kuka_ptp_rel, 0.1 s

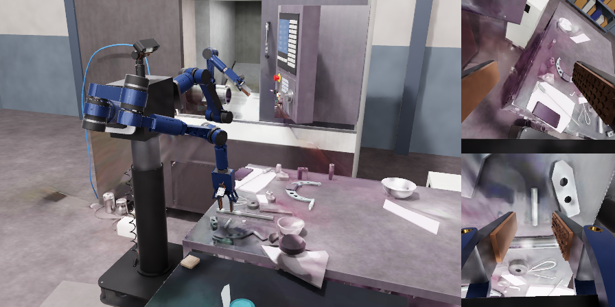R joints -6 44 -95 -80 -60 -31, 453 -223 88, 0 20 -98, -100 0 0, 39. L joints -98 -78 -147 108 -131 155, 312 524 404, 77 -2 -64, 31 -86 40, 75. Camera 981 -1614 866, -32 88 -34, 94 34 0

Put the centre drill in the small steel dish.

R: PTP_REL {A1 0.00, A2 0.03, A3 0.11, A4 0.06, A5 -0.02, A6 -0.10}
R: GRIP(40.1)
